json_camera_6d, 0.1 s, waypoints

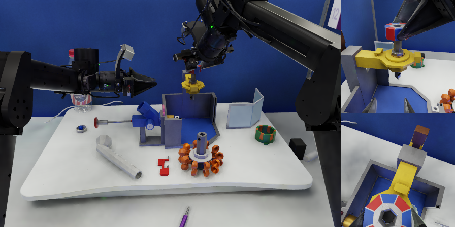R 67 -129 752, -29 32 90, 91 -20 36, 40. L -54 -88 760, 98 -2 22, 21 47 -86, 28. Camera 465, 0 -88 -48
{"right": {"position": [0.067, -0.129, 0.752], "rotation": [-0.294, -0.927, 0.234, 0.911, -0.198, 0.362], "gripper": 0.040}, "left": {"position": [-0.054, -0.088, 0.760], "rotation": [0.083, -0.883, -0.461, 0.205, 0.468, -0.860], "gripper": 0.028}}

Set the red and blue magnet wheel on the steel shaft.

{"right": {"position": [0.066, -0.123, 0.755], "rotation": [-0.298, -0.926, 0.232, 0.909, -0.201, 0.365], "gripper": 0.000}, "left": {"position": [-0.054, -0.089, 0.759], "rotation": [0.079, -0.883, -0.463, 0.203, 0.469, -0.860], "gripper": 0.029}}
